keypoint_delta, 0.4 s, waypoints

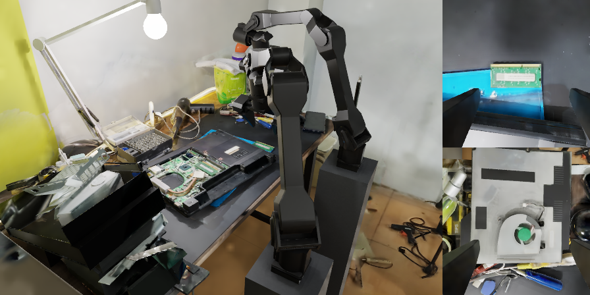R 169 460 1233, 24 93 28, 81 -3 -59, 79. L 134 512 978, 17 96 24, 80 1 -60, 77. Camera 594, 0 51 86, 100 0 0

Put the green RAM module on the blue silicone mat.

R500500500497500502504500497 L500488496504500498497500503
